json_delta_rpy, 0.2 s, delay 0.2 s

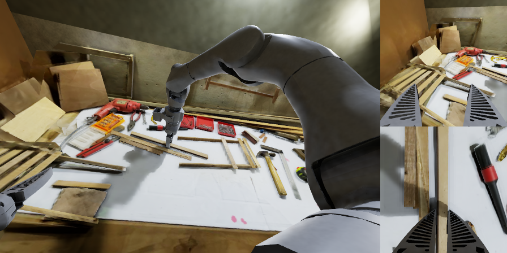R 594 -236 21, 7 -5 -100, 82 -57 8, 24. L 381 239 208, 87 0 -50, 0 -100 0, 119. Base. Head -26 41. Camera 51 0 617, 68 -42 -61, -37 -90 21

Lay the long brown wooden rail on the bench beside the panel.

{"right": {"position": {"x": 2.1, "y": -1.7, "z": -1.4}, "rotation": {"roll": -0.1, "pitch": -0.1, "yaw": 0.1}, "grip": 0.31}}
